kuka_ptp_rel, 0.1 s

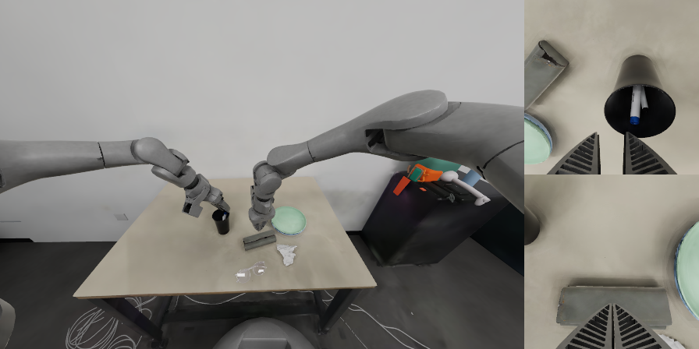R joints 53 -13 -125 -91 159 -26 -46, 504 34 99, 20 7 -98, 36 -93 0, 0. L joints -47 70 109 -110 68 -46 -19, 561 194 161, 37 -30 -88, 43 90 -13, 25. Base. Camera 49 24 676, 85 0 -53, 1 -100 1

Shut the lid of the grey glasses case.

L: PTP_REL {A1 0.58, A2 -0.03, A3 0.14, A4 0.50, A5 -3.27, A6 1.21, A7 -0.65}
L: GRIP(26.4)
